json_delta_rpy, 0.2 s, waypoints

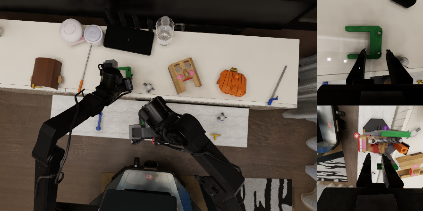R 342 -23 190, -3 26 -97, 99 12 0, 19. L 529 119 35, 52 -21 -82, 9 -95 31, 40. Camera 384 -34 870, 5 1 -100, 8 -100 -1

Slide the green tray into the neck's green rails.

{"right": {"position": {"x": 0.1, "y": 0.0, "z": 0.1}}, "left": {"position": {"x": 1.5, "y": 1.8, "z": -4.3}, "rotation": {"roll": 0.0, "pitch": 0.4, "yaw": -0.1}, "grip": 0.00}}
